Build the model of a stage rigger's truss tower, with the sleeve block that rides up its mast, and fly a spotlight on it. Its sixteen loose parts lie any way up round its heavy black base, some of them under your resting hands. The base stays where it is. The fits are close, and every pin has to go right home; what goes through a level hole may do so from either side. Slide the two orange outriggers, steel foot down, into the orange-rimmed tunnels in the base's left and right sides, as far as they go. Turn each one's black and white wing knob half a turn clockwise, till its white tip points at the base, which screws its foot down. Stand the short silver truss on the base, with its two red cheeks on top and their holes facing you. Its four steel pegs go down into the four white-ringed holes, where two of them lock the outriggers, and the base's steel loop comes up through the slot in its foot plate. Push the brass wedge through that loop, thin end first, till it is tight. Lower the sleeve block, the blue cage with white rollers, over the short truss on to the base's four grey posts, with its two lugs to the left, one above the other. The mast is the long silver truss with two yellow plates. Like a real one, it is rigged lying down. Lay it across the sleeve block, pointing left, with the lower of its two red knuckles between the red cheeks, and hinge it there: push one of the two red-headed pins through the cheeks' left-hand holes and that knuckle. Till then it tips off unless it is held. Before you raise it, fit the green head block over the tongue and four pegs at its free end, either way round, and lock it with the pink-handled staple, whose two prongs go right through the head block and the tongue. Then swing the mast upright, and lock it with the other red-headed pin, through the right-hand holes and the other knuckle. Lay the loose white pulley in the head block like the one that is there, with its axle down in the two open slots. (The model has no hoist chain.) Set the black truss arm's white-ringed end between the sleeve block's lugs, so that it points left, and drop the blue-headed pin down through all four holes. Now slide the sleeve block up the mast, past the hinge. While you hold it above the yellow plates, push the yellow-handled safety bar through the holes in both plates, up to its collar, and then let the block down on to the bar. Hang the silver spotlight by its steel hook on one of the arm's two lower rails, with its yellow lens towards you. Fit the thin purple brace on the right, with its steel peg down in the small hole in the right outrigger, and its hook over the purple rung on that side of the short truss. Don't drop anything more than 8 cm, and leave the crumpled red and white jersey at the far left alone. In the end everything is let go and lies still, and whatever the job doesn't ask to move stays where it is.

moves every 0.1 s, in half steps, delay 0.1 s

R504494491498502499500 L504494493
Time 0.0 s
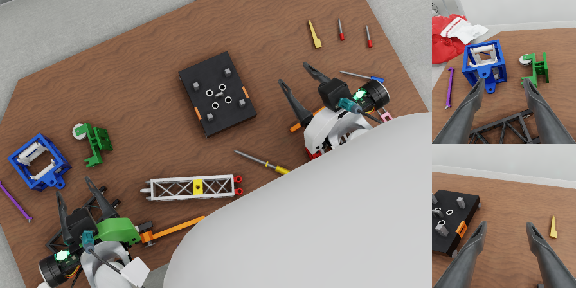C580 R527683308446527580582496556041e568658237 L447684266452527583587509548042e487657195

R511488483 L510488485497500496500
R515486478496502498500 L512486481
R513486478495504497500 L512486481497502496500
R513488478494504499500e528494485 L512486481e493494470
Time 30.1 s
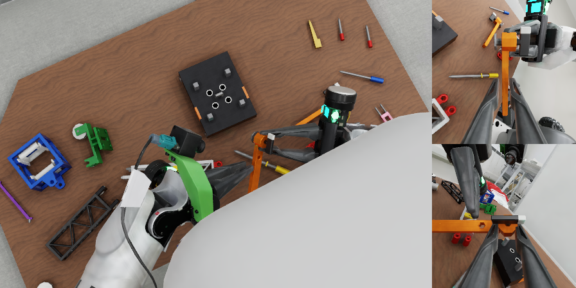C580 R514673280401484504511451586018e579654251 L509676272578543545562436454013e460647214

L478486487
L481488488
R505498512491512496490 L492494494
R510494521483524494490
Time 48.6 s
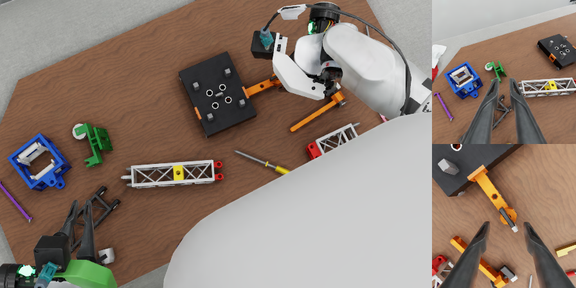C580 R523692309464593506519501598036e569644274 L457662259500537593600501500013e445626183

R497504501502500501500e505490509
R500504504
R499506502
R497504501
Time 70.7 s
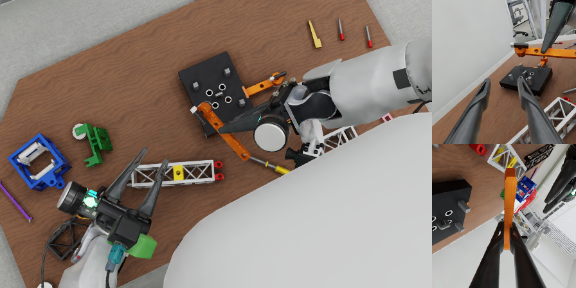C580 R501677284418554482467429437007e564621288 L479670275549490587584534457030e457647204

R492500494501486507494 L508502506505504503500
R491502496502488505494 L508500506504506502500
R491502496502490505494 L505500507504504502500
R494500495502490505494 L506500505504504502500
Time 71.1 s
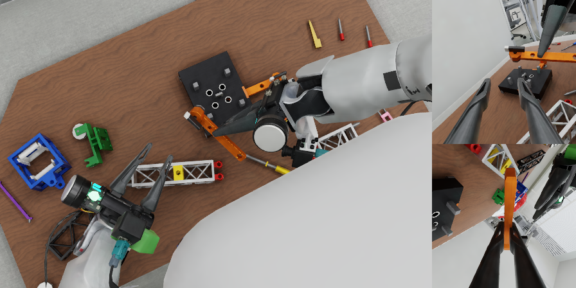C580 R499677283417551476476429433007e562622288 L480671276551488585582537456030e459648207

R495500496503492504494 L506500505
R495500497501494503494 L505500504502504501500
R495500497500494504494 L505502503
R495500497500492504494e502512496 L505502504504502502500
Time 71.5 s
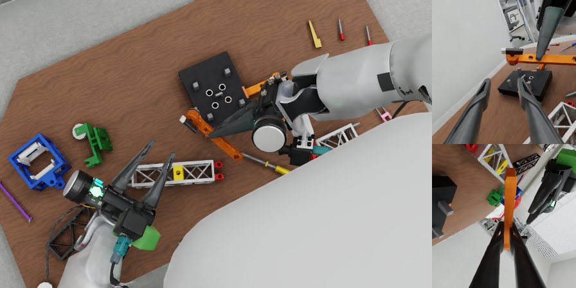C580 R498676283417549472482430431007e560622287 L481671277553487584581538455030e459648208

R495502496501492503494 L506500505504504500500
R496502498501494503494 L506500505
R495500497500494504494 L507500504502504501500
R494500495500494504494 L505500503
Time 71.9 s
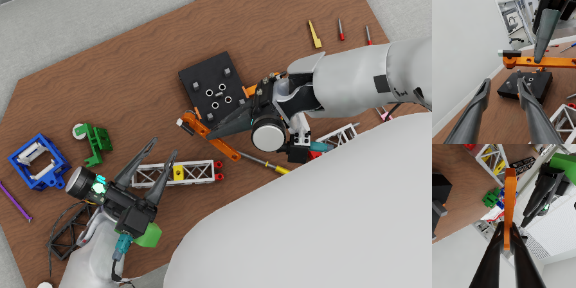C580 R497677282418547468488430430007e560624287 L482671278554485583580539454030e460648210

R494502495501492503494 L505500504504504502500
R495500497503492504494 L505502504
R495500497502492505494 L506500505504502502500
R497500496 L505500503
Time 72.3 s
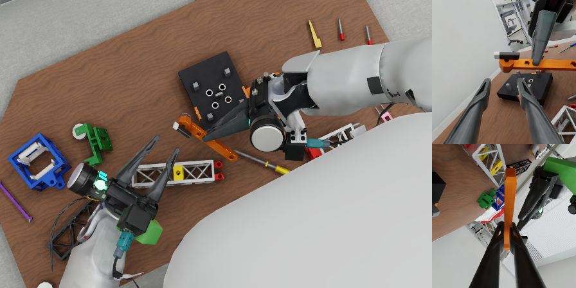C580 R496676282418545464494431428007e558625286 L483671279556484581579541454030e461648211

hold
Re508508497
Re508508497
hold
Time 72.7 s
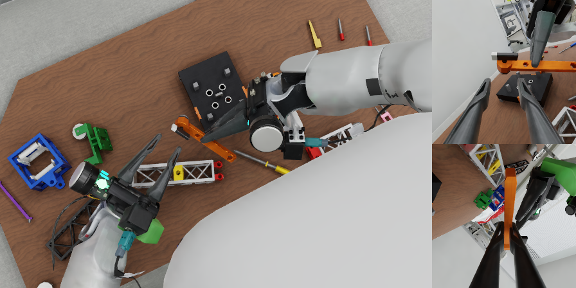C580 R495676281419544462496431428007e558626286 L483671279556484581578541454030e461648212

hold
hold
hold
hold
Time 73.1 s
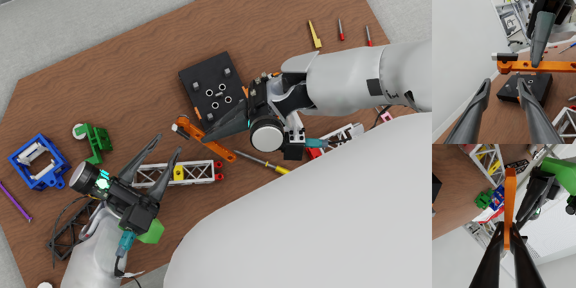C580 R495676281418544463496430428007e558626286 L483671279556484581578542454030e461648212

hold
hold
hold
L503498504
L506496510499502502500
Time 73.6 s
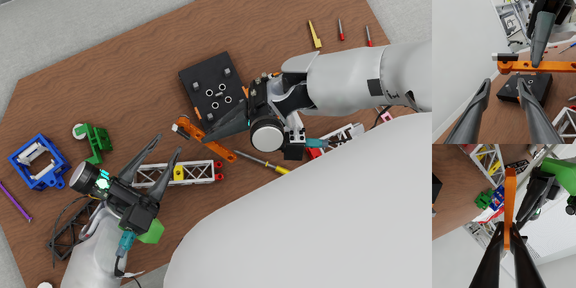C580 R496676281418544463495430428007e559626286 L483671279556484581578542454030e461648212

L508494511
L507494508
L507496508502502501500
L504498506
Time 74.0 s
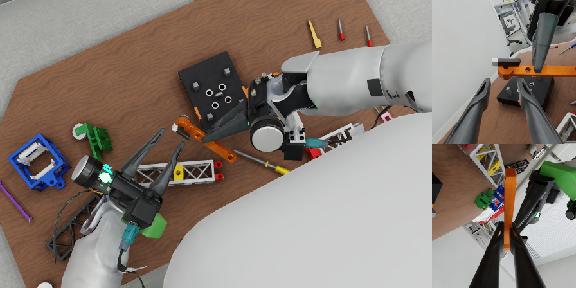C580 R496677281418544463495430428007e559626286 L485670281557484580577543453030e462648213

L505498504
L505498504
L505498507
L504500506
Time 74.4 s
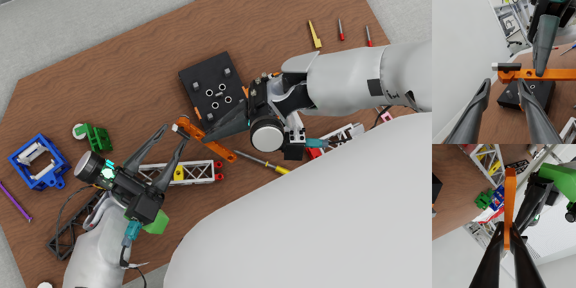C580 R496677281418544463495430428007e559626286 L485670282558484580577543453030e462648214

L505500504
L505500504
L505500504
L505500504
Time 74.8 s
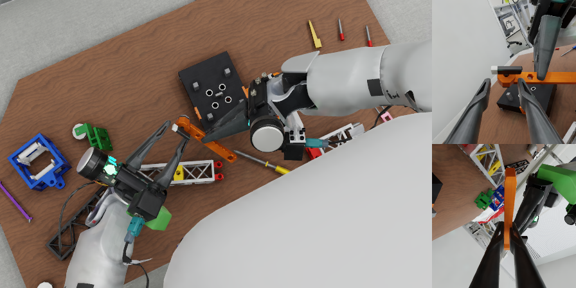C580 R496677281418544463495430428007e559626286 L486670283558484580577543453030e463648215

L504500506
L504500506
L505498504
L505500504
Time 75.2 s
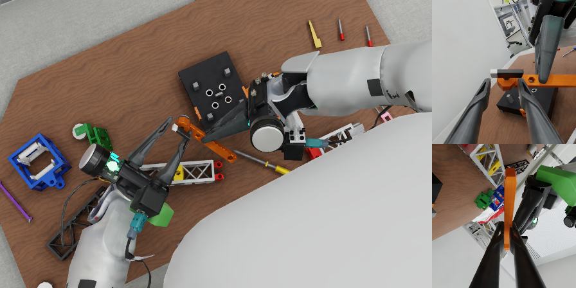C580 R496677281418544463495430428007e559626286 L487669284558484580577543453030e463648216

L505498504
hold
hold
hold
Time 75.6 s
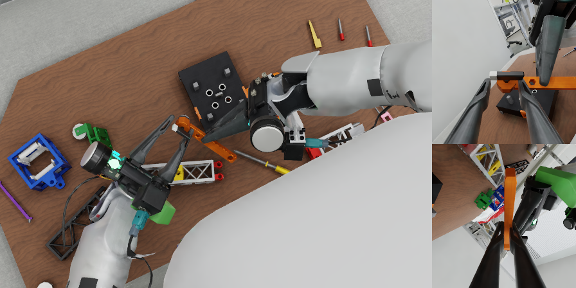C580 R496677281418544463495430428007e559626286 L487669285558484580577543453030e464648217

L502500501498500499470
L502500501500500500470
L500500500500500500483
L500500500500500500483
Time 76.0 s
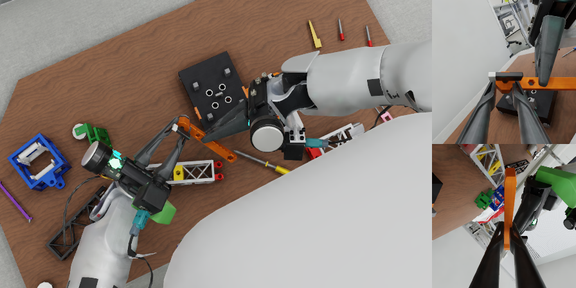C580 R496676281418544463495431428007e559626286 L488669285558484580577543453018e464648217

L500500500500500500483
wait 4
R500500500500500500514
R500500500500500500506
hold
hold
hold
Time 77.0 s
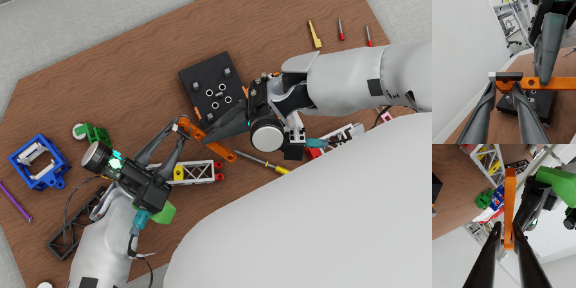C580 R496676281418544463495431428013e559626286 L488669285558484580577543453018e464648217

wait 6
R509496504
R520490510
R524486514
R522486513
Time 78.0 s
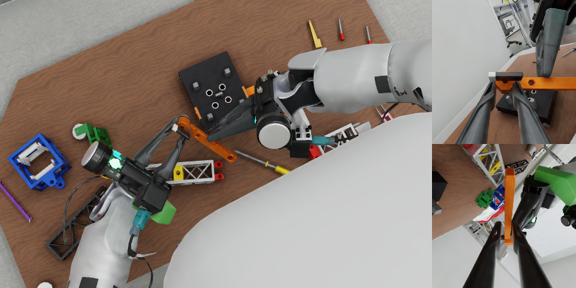C580 R498675282418544462495430428013e561625286 L488669285558484580577543453018e464648217

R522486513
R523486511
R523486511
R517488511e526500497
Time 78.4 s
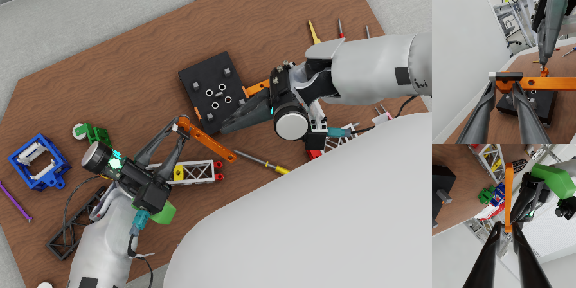C580 R503673285418544462495430428013e565623287 L488669285558484580577543453018e464648217

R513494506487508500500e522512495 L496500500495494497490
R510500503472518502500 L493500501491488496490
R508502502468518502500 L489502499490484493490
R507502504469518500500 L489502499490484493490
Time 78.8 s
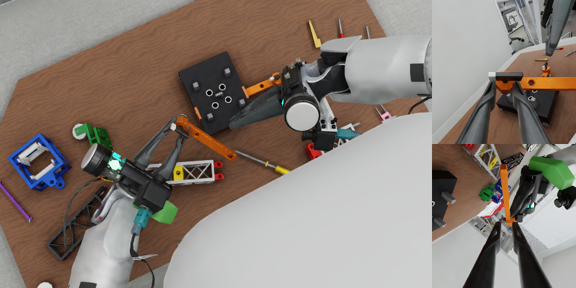C580 R505672286415539463491422439013e569624286 L487669285553487584580539455018e463649215

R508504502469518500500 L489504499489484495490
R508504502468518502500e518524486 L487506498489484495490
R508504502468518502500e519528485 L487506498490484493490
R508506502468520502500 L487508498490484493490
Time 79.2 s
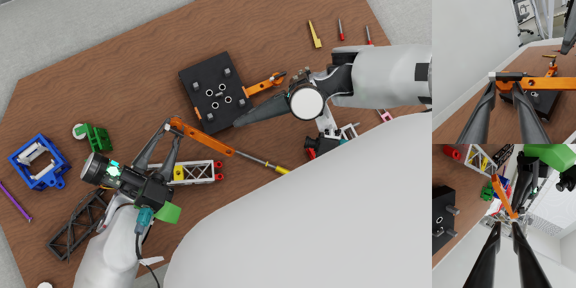C580 R507672286411529466485409461013e571628285 L485670285542491590587532462018e463649211

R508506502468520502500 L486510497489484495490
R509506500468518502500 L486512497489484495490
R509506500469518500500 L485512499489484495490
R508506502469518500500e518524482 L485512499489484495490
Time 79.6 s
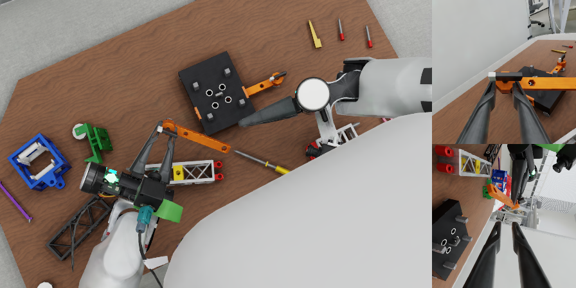C580 R508673285406521473483403486013e574631282 L482672285532497595592526470018e463650209

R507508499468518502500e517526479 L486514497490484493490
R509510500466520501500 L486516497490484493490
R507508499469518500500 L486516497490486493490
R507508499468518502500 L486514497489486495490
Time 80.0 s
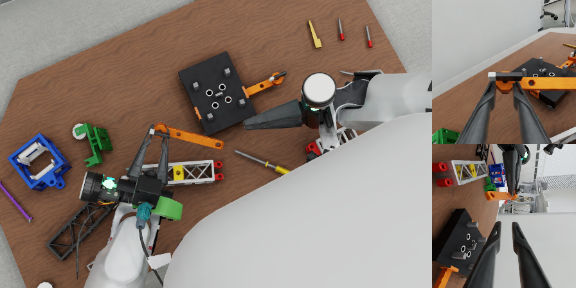C580 R510675285403514482483402512013e576635279 L479675285521503598596520479018e464651207

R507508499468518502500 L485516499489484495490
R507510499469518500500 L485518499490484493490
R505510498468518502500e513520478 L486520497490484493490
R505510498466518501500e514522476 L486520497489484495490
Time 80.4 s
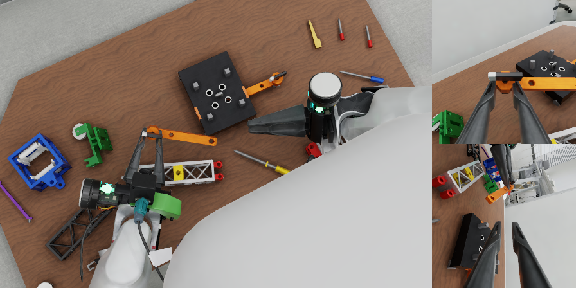C580 R511676285401510492488408536013e578638277 L476678285510509599598515488018e465652207

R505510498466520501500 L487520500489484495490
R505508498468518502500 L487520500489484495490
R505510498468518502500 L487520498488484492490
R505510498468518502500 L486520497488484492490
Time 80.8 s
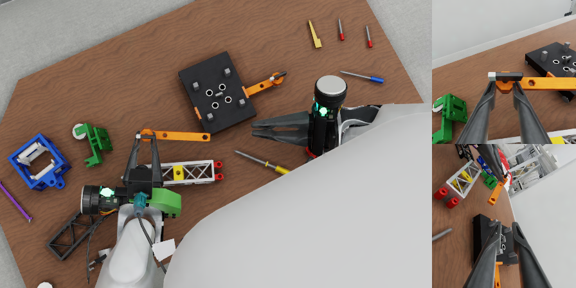C580 R512678285400508504495419559013e580641273 L473682285500517599599510499018e467653207

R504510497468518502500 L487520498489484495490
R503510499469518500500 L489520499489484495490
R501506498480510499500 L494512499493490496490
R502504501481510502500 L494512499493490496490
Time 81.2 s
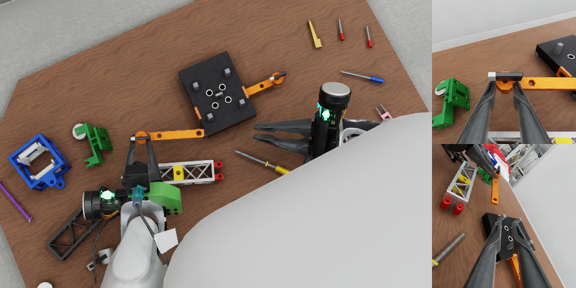C580 R513680284401509514504434575013e581643270 L471686284490524597599506508018e469653207

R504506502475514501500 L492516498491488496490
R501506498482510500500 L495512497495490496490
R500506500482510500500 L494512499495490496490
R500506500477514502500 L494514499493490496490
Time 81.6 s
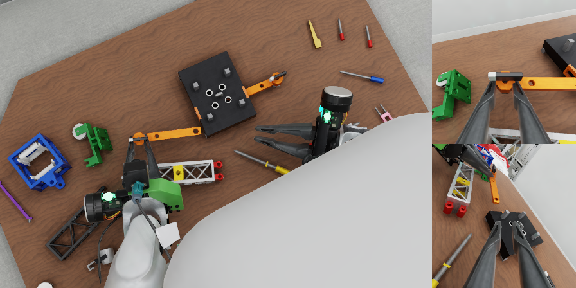C580 R513681284403511520511446583013e582643269 L470688284484528595599504515018e470654208

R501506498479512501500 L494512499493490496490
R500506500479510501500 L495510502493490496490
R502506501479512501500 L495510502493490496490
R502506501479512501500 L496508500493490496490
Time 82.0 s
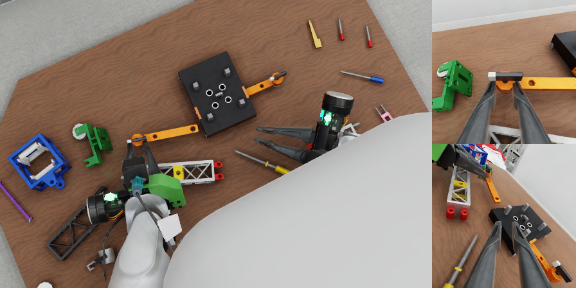C580 R513682284405514526519459589013e582644268 L469690284479534592598503522018e471654209

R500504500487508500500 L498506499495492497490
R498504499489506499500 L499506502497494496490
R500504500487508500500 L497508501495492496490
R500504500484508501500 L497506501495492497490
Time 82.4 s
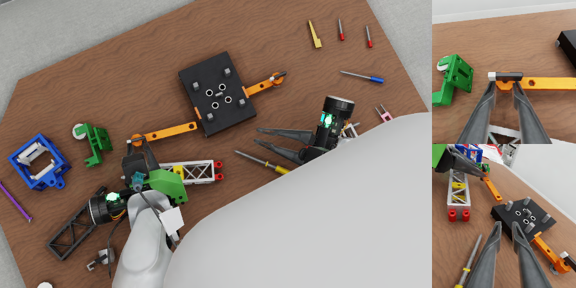C580 R514683284406516531525469592013e583645267 L468692284475537589596501527018e473655210

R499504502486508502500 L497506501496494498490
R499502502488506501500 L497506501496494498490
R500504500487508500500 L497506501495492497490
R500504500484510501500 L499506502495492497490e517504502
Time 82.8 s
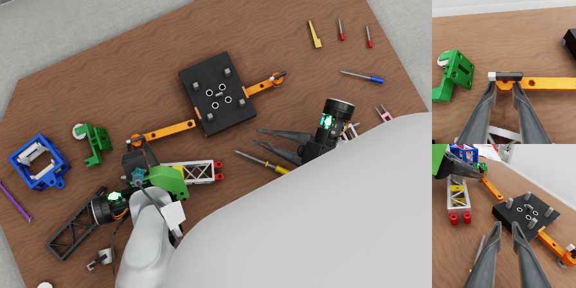C580 R513684284408519534530479593013e583645266 L468693285471541587595501531018e474655210

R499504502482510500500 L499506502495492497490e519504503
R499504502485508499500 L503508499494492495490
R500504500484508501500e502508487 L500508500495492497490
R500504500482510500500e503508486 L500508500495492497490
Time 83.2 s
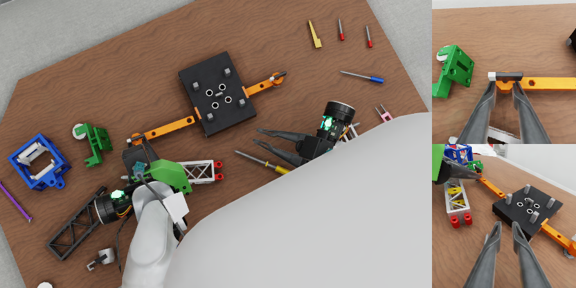C580 R513684285410523537536490593013e583646265 L468694285468544584593500536018e476655211

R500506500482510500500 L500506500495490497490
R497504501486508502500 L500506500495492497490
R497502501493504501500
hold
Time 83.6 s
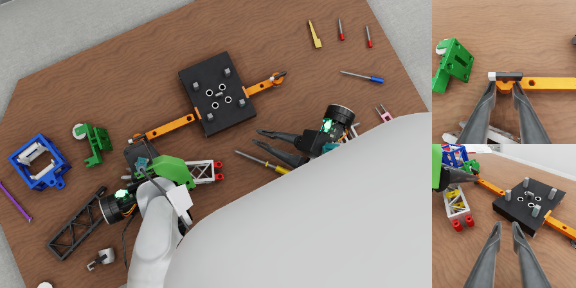C580 R513685285412526540542500591013e584647263 L468695285464548580591500541018e478655213

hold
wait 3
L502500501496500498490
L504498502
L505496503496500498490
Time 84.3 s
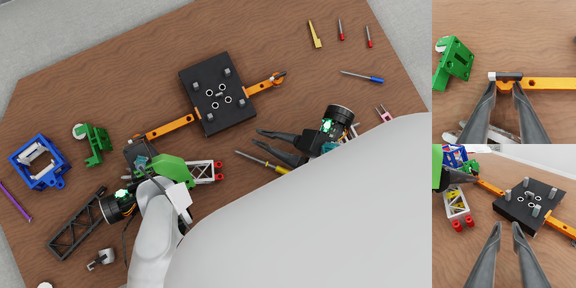C580 R513685285412527540542500591013e583647263 L468695285464549579591500541018e478655213

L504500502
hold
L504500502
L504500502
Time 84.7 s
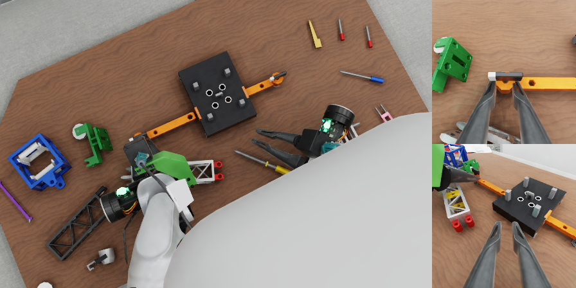C580 R513685285412527540542500591013e583647263 L469695285464551578591499542018e478655213

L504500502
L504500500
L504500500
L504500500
